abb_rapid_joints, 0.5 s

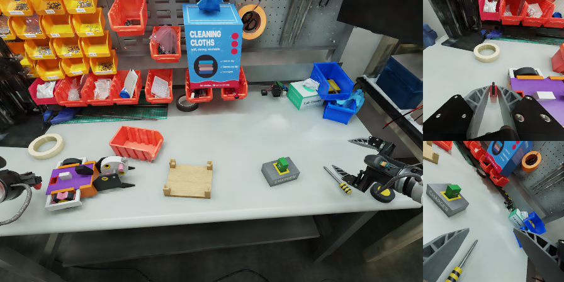R joints -95 -47 129 -102 -5 6 66, 492 -432 126, 86 30 -42, 51 -58 63, 84. L joints 113 6 -104 -91 -102 30 10, 551 508 81, 74 7 -67, 10 -100 0, 11. Camera 96 17 658, 68 -8 -73, -12 -99 0
T_ROB_R: MoveAbsJ [-94.9,-47.0,129.3,-102.2,-4.5,6.4,66.1], vmax, fine, tool0;
T_ROB_R: g_MoveTo 83.6;
T_ROB_L: MoveAbsJ [112.8,5.7,-103.7,-91.3,-102.0,29.9,10.5], vmax, fine, tool0;
T_ROB_L: g_MoveTo 11.5;

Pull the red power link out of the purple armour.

T_ROB_L: MoveAbsJ [117.3,7.6,-103.2,-90.4,-103.0,25.2,9.4], vmax, fine, tool0;
T_ROB_L: g_MoveTo 0.0;
